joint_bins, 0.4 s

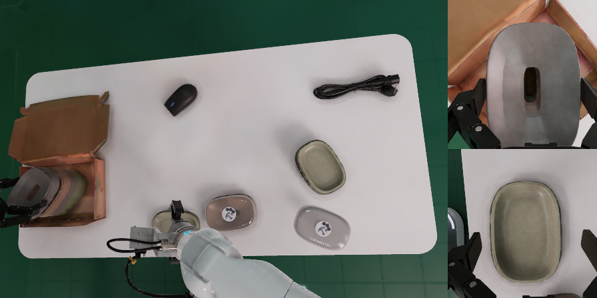R joints 87 -77 -80 74 -106 -59 54, 353 78 54, 1 45 -89, 100 -2 0, 103. L joints -84 24 52 -57 85 68 -38, 449 426 146, 36 -24 -90, -57 -82 -1, 96. Camera 456 -200 894, 13 16 -98, 2 -99 -16

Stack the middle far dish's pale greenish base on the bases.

128 128 128 129 128 128 128 255 129 128 127 129 128 127 129 204
